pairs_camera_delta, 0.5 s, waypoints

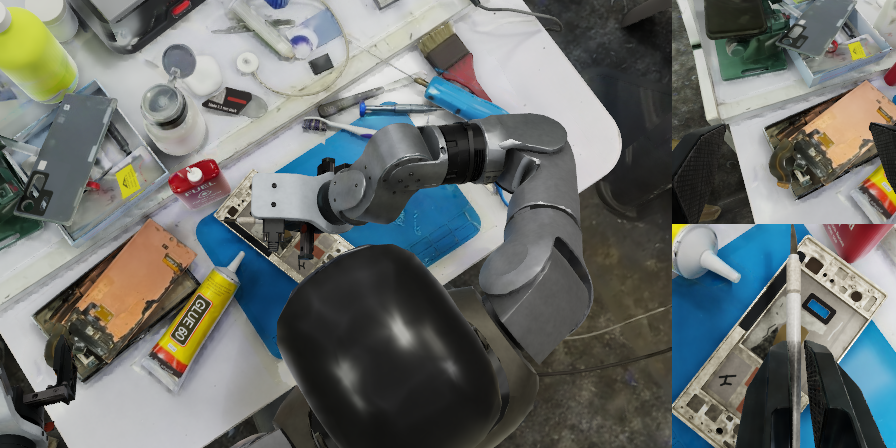R -60 -5 976, -57 15 81, 1 -98 19, 7. L -313 127 825, -18 -66 72, 97 -24 2, 82. Camera 1007, 0 -19 -98

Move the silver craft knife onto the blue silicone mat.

R: position x=+39 y=-38 z=+8 rotation rx=-0.1 ry=-0.7 rz=-2.3 grip=-7 | L: position x=+0 y=+0 z=+0
